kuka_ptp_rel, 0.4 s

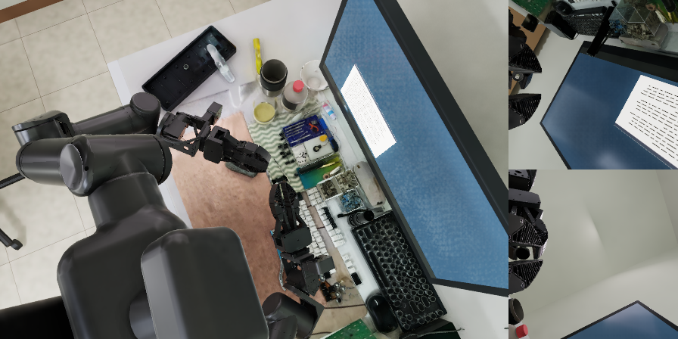R joints 0 -19 48 -85 -40 -21 49, 265 139 288, 15 95 29, 93 -4 -36, 15. L joints 44 27 20 -101 134 61 -8, 255 216 273, 72 -69 -4, 35 31 88, 25. Camera 144 23 1199, 8 20 -98, 92 -40 0

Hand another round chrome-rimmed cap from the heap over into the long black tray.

R: PTP_REL {A1 -0.59, A2 2.61, A3 1.30, A4 0.97, A5 1.70, A6 0.24, A7 -1.44}
R: GRIP(0.0)
L: GRIP(25.6)
